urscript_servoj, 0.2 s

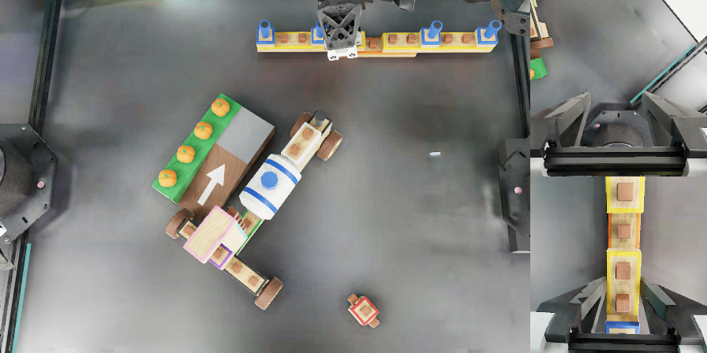R joints -36 33 -6 -8 75 147, 275 -121 39, -1 -25 -97, -100 -1 1, 31. L joints -45 -31 24 0 85 0, -165 297 291, -15 -15 -98, -72 70 0, 50. Camera -167 -22 774, 25 5 -97, 3 -100 -4
servoj([-0.6301, 0.5824, -0.1108, -0.1356, 1.3107, 2.5601]) # right
rq_move(125) # right
servoj([-0.7807, -0.5439, 0.4196, -0.0003, 1.4784, -0.0033]) # left
rq_move(48) # left

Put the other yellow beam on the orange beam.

servoj([-0.6233, 0.5925, -0.0754, -0.1474, 1.2734, 2.5713]) # right
rq_move(255) # right
